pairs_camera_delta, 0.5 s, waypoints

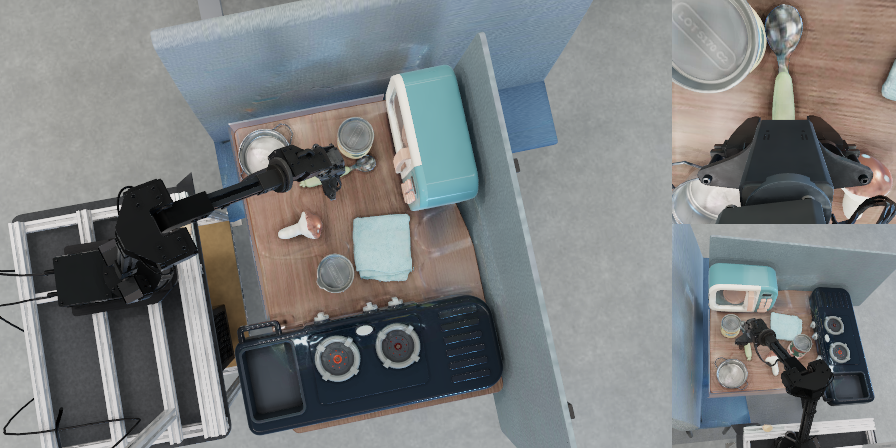R -21 -89 939, 3 5 100, 31 95 -5, 41. Camera 964, 0 -5 -100

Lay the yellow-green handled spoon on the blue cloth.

position x=-1 y=+2 z=+24 rotation rx=-0.5 ry=-0.9 rz=+0.1 grip=-1
